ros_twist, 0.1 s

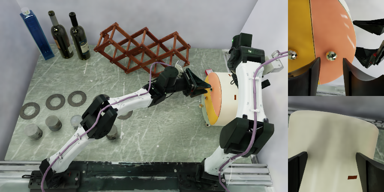R 326 -457 268, 13 -70 -70, -99 -16 -3, 81. L 347 -316 212, 28 -95 -9, 3 -8 100, 36. Camera -150 -23 944, 52 -3 -85, 0 -100 4

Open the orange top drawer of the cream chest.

right_twist: {linear: {x: 0.000, y: 0.000, z: 0.000}, angular: {x: 0.00, y: 0.00, z: 0.00}}
right_gripper: {position: 0.080}
left_twist: {linear: {x: 0.000, y: 0.000, z: 0.000}, angular: {x: 0.00, y: 0.00, z: 0.00}}
left_gripper: {position: 0.036}
